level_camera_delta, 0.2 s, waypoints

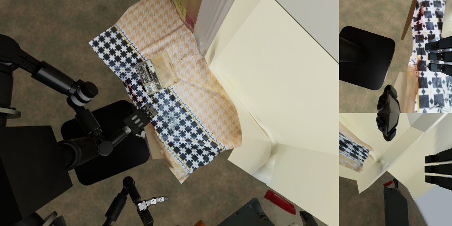R -2 1005 -467, 86 39 34, -38 3 93, 114, tips -112 -40 144, -161 -174 131, -136 -196 131, -109 -214 123. L -171 1160 -29, -34 91 -25, 11 30 95, 114, tips -112 42 144, -161 172 118, -137 196 119, -106 212 122. Camera 1200, 0 100 4, 100 0 0

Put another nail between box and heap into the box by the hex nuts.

R500500500500500500500i501501500m501501500r500500500 L500497495501496501500t500500500i500500500m501499501r500501500
